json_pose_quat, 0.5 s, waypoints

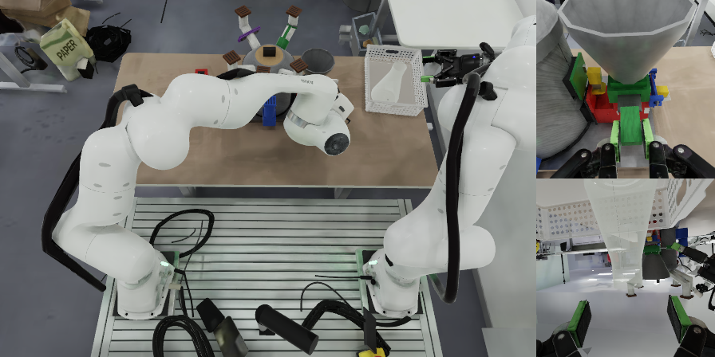R 612 -514 177, 23 91 -35, -97 25 1, 80. L 540 -158 103, 86 3 -51, 4 -100 1, 23. Camera -192 25 1009, 43 -2 -91, 0 -100 2
{"right": {"position": [0.612, -0.514, 0.177], "rotation": [0.448, -0.501, 0.652, 0.350], "gripper": 0.080}, "left": {"position": [0.540, -0.158, 0.103], "rotation": [0.005, -0.868, -0.020, -0.497], "gripper": 0.023}}

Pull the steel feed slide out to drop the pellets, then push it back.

{"left": {"position": [0.558, -0.158, 0.103], "rotation": [0.006, -0.868, -0.020, -0.497], "gripper": 0.000}}
